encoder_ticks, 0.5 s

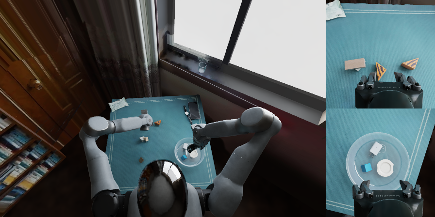R joints 58 59 -129 117 153 -26 27, 351 -224 128, 0 0 -100, 25 -97 0, 77. L joints 155 68 -78 -80 -153 8 -41, 611 106 63, 41 1 -91, 3 -100 0, 49. Camera -87 -11 1357, 55 -1 -84, -5 -100 -2
2710,2720,582,3374,3788,1752,2352,77,3809,2818,1161,1142,308,2142,1587,49

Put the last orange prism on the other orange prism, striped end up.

2710,2720,582,3374,3788,1752,2352,77,3846,2813,1115,1153,292,2104,1527,49
